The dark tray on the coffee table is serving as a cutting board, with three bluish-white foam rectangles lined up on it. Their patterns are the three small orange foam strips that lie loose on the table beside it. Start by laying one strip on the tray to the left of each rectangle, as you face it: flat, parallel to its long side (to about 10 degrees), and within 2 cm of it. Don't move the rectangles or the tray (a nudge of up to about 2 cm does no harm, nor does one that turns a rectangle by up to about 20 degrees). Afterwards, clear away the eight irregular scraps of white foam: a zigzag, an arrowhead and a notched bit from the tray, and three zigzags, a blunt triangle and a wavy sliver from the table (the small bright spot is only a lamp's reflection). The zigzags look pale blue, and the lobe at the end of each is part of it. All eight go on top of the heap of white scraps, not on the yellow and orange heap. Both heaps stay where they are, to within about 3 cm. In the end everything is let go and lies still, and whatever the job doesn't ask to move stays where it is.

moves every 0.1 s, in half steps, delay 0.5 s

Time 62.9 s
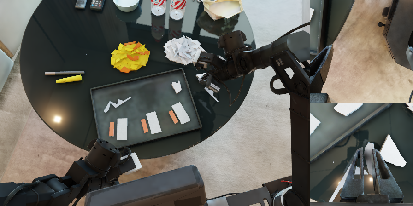C569 R541690344455587518537500593011 L477683263531594515543500410099

R484498570503534505490
R484502570503534503490
R484504570503534503490
R482508570503534503490
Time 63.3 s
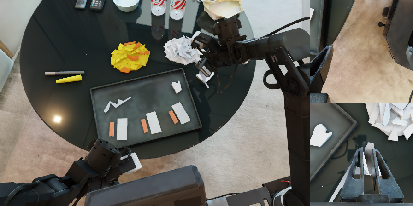C569 R538686360460585533563499578011 L477683263531594515543500410099

R484510570503534503490
R486516564503534503490
R487522561504534501490
R489528545504528501490
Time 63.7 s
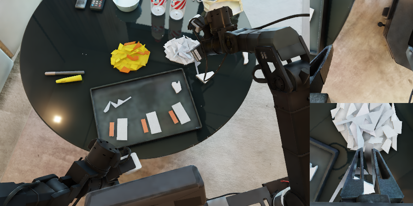C569 R536686373468584544581500559011 L477683263531594515543500410099

R488530530504524501490
R495530513500514500490
R495524505
R500516500500500502514
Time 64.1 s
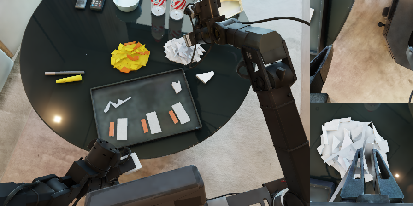C569 R534687386480582553593500536011 L477683263531594515543500410099

R502510500500500502514
R503506497498500500511
R500500498
R502480499
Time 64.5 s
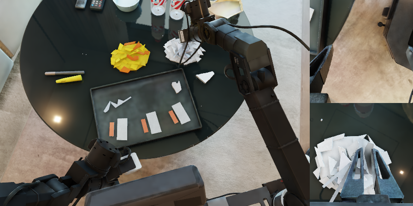C569 R533691390485581556596499527011 L477683263531594515543500410099

R502458500
R479452484501494502500
R459456467503488503500
R462480464500488500500
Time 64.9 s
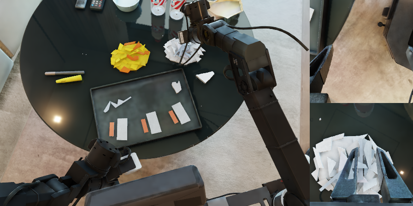C569 R533693390485581556596499527023 L477683263531594515543500410099

R462496455496486499508
R459500450496484499508
R454500443496484499505
R442496442498482501509
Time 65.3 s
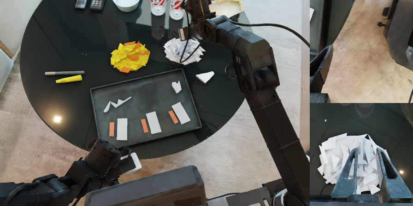C569 R531686388484581557596500528023 L477683263531594515543500410099

R444498443498480501508
R448502444498482500505
R449504442498482500509
R447504441498480500509
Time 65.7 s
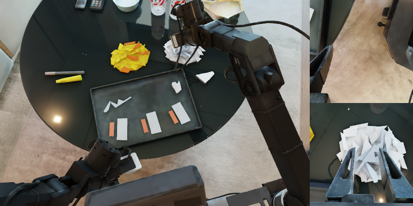C569 R523684380479582554593499537031 L477683263531594515543500410099

R448504444498482500505
R448506444498482500509
R449506442498482500508
R451508442496482499500
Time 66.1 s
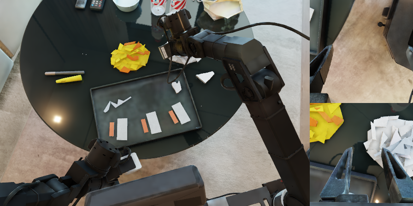C569 R512684369473582550587499548041 L477683263531594515543500410099

R448508444498482500509
R448508446498482500508
R449510442498482500505
R450512444498482500505
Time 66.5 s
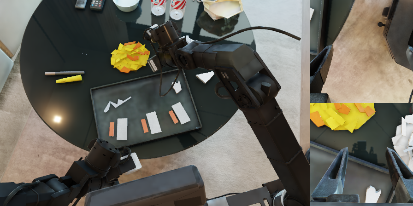C569 R502684359467582546581499559052 L477683263531594515543500410099

R449516442498482500505
R450516444498482500500
R449520442497482497500
R448520444497482497500
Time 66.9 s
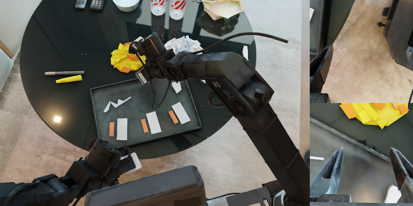C569 R490685347461583541572500569062 L477683263531594515543500410099

R448518446498482500500
R469512467500488500500
R474512473498490500500
R472512472498488500500
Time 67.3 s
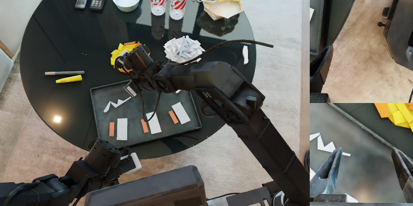C569 R481686338457583536564500577067 L477683263531594515543500410099

R472514470498488500500
R473514468498488500500
R483512479498492500500
R485510484498494500500
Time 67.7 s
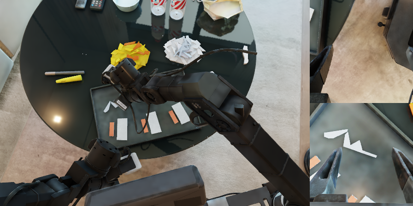C569 R473689329455584531556500583067 L477683263531594515543500410099

R487510484498492500500
R487510484500492500500
R489510487498494500500
R489510487498494500500
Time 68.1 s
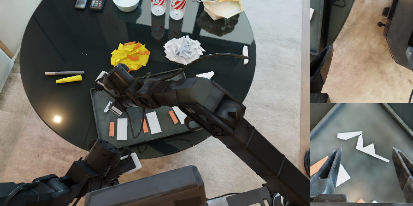C569 R468690324453584528550499586067 L477683263531594515543500410099

R489508487498494500500
R492508490
R496506493
R499506498
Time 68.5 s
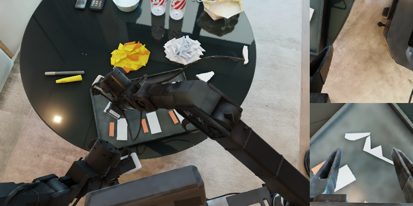C569 R466691322452584526547499588067 L477683263531594515543500410099

R499504498
R499504498
R499504498
R499504498
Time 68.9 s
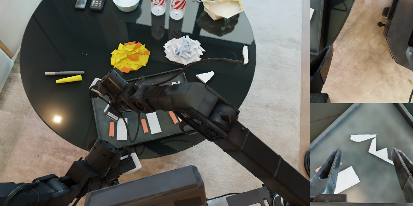C569 R465692320452584524544499590067 L477683263531594515543500410099

hold
hold
hold
hold
R489520503500498500500
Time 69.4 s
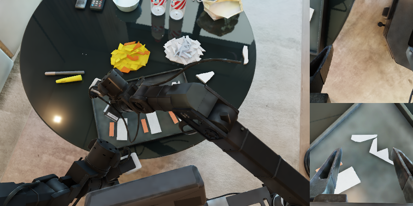C569 R464692320452584524544500590067 L477683263531594515543500410099

R478540507500496500500
R478550507
R481546510
R485532511
R487524511
R496518507502500500460
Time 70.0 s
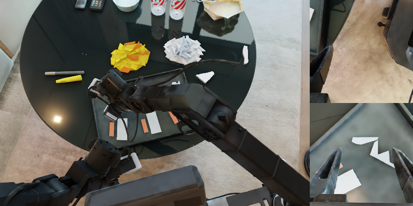C569 R462695321451584523543500590067 L477683263531594515543500410099

R501514504500500500460
R504510501500502500460
R504510501500502500460
R506510500499500498460
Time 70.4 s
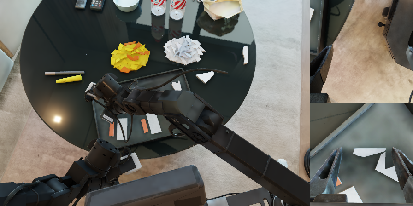C569 R458702321451584523542500591067 L477683263531594515543500410099

R506510500499500498460
R506484500
R506458500
R504444501
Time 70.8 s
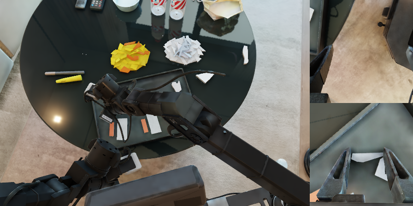C569 R457703322450583524542499591043 L477683263531594515543500410099

R498432508
R494452507
R495476503
R498490501
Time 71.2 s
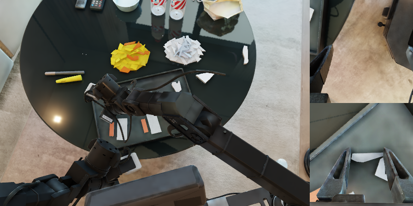C569 R458702321451584522541500591043 L477683263531594515543500410099

hold
R500496502
R500496502
hold
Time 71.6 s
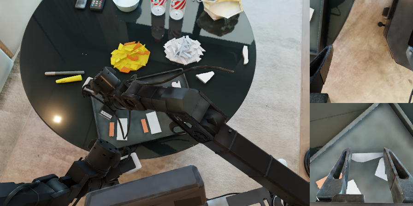C569 R459693322451584522542500591043 L477683263531594515543500410099

hold
R515492514
R532486529
R548480545501500502490
R558478558
R554482549
R552484546
R554486549500500502490
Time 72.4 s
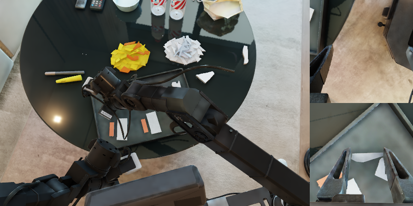C569 R460693322451584522541500591043 L477683263531594515543500410099

R559486554
R562488557501502502490
R561490554
R560492550
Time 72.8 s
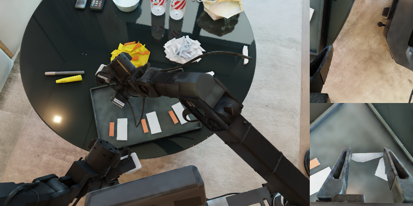C569 R470689332450584523541499591043 L477683263531594515543500410099

R559492552501502502490
R559492554
R559496552
R561496554500502502490
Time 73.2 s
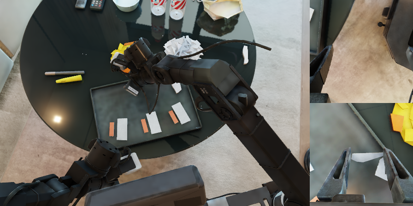C569 R480687341450583523541500591043 L477683263531594515543500410099

R558494556
R558496556501502502490
R559502554
R559508552501500502490
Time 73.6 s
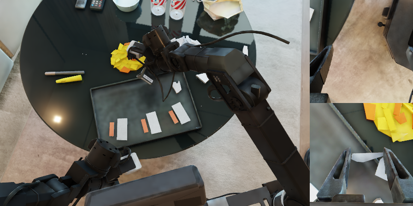C569 R491687350449583524541499591043 L477683263531594515543500410099

R559508554
R561512554
R559514554501502502490
R549514543
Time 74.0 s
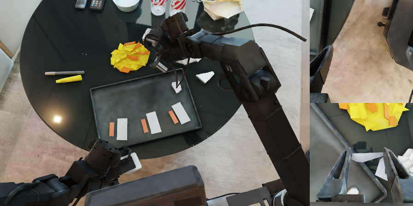C569 R502685360448582524542499591043 L477683263531594515543500410099

R541520535
R533526531500500502490
R520528519
R512526509
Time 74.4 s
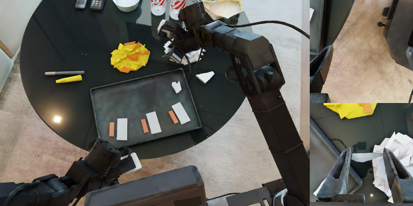C569 R514687371447581525541499591043 L477683263531594515543500410099

R503514503501500502514
R501504502501500502514
R502502499500498500512
R502494500
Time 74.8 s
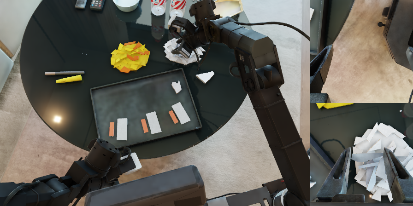C569 R520691375447581525542499591043 L477683263531594515543500410099

R502474500
R501454502
R521448489500506498500
R544456472498512493500
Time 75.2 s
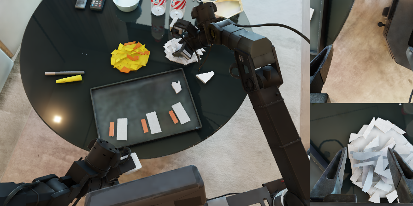C569 R521694376447581525542499591055 L477683263531594515543500410099

R538478470496510493500
R545494470494510490507
R555504462493512488507
R562508452491514487500
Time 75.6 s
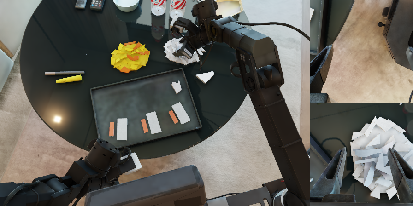C569 R522688375447581526542499591056 L477683263531594515543500410099

R563504454493516488507
R561508454493516488507
R561512454492514490500
R554514458492514490507
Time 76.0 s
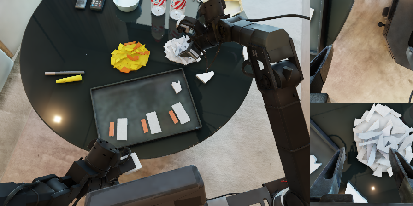C569 R528686369454585526548500588060 L477683263531594515543500410099

R546514466492512490507
R535512474494510492500
R530510481495510495500
R524506487497506495500
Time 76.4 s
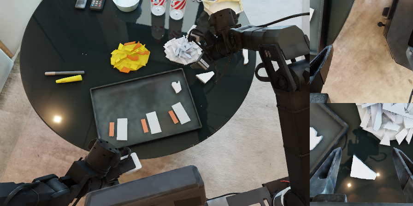C569 R540688360464590525557500582068 L477683263531594515543500410099

R519506490497506495500
R517506492497506495500
R515508491497506497500
R514508493497506497500
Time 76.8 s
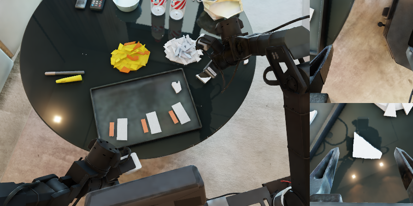C569 R548691353472593523564500577075 L477683263531594515543500410099

R516508494497506495500
R517508492497504495500
R512506495
R509504498
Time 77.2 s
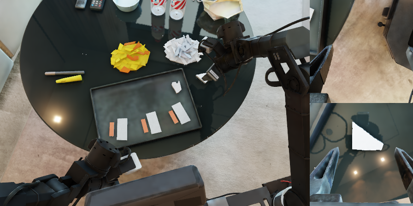C569 R550693352475594522566500575075 L477683263531594515543500410099

R506502501
R506500500
R504500501
R504500501
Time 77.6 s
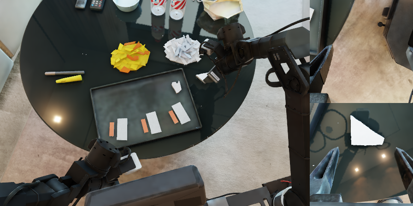C569 R552694350477595521568500574075 L477683263531594515543500410099

R504500501
hold
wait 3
R497524503
R494546509
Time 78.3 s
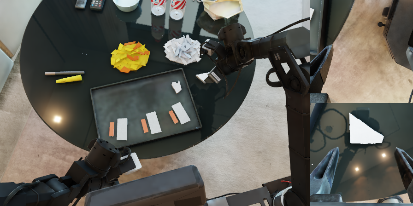C569 R553694350478595521568500573075 L477683263531594515543500410099

R492554506
R491546504
R491530510
R489522510
R492512506500500502460
R493508502500500502460
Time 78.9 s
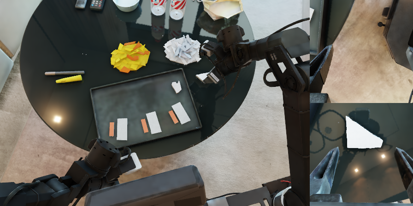C569 R552699351478595521568499573075 L477683263531594515543500410099

R495504503500500500460
R496506499500500500460
R498506500500500500460
R498506500500500500460
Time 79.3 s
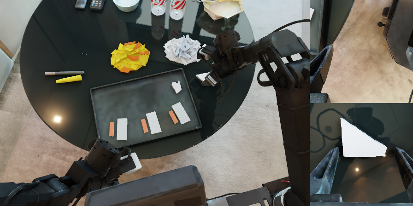C569 R552704352478595521569500573068 L477683263531594515543500410099

R496484499
R496460499
R498446500
R494436509
